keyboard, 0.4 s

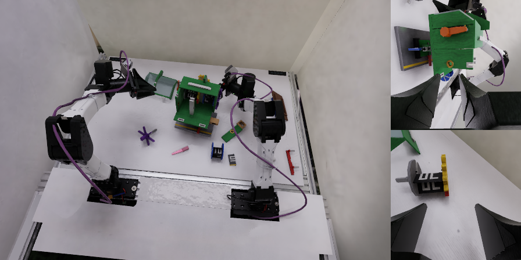R 140 845 722, -71 19 68, 68 -8 73, 80. L -172 695 559, 88 28 39, 35 -93 -12, 33. Camera 922, 2 88 47, 100 -2 0

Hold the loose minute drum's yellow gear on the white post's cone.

R> a8 f15 s4 q1
